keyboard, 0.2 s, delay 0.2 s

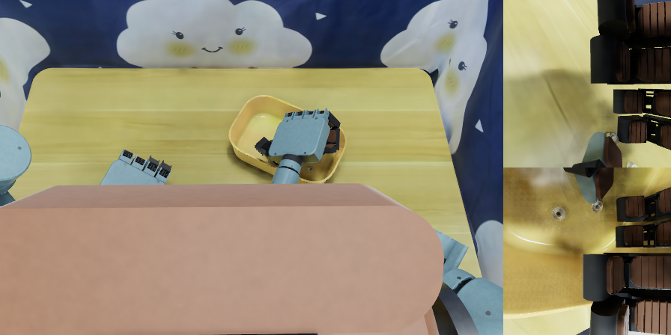R 140 825 463, 43 90 -7, -61 23 -76, 19, tips -72 -80 102, -72 -107 109, -50 -117 107, -14 -82 62, 5 -92 54. L -203 817 350, -31 94 16, 1 -16 99, 8, tips -70 85 97, -68 105 103, -43 108 98, -12 82 60, 8 91 52. Camera 846, 1 90 44, 100 -1 0

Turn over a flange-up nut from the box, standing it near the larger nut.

L> f1 x1
